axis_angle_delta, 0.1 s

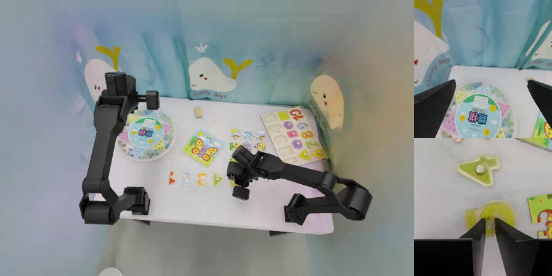R 129 -79 43, 6 33 -94, 98 -19 0, 8. L 351 316 299, 78 3 -62, 2 -100 -1, 86. Camera -149 42 953, 46 1 -89, 5 -100 1

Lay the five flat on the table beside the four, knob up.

right position: -0.2 0.0 0.0; rotation: 0.64 -0.26 0.72 0.6; gripper: 0.0
left position: 0.0 0.0 0.0; rotation: 0.26 -0.90 -0.35 0.1
